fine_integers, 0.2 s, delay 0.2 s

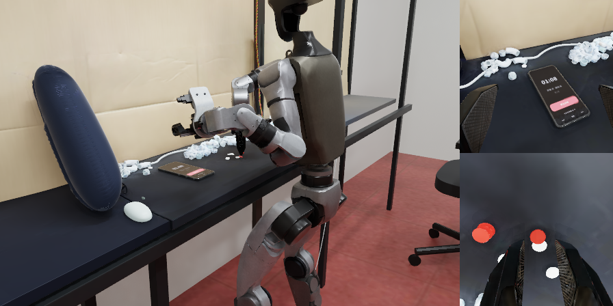R 231 -19 23, 0 -1 -100, -66 75 0, 23. L 162 280 170, 89 -35 -29, -36 -93 2, 82. Camera -557 996 404, 61 -74 -29, -77 -63 -1
23081,-1935,2320,10973,-29366,80,2301,16185,27966,17019,23114,-4155,17076,8220

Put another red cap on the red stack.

23139,-2062,1553,10990,-29440,93,2437,16182,27965,17030,23117,-4163,17079,8220
